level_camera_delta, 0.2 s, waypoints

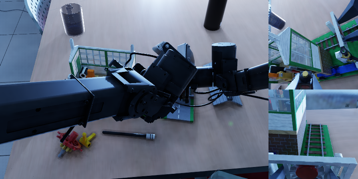R 74 537 569, -97 18 15, 15 -1 99, 49. L 11 438 459, -13 51 85, 75 62 -25, 14. Camera 601, 0 72 70, 100 0 0

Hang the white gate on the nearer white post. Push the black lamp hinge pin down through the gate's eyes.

R500500500500500500458 L507492509510488481486
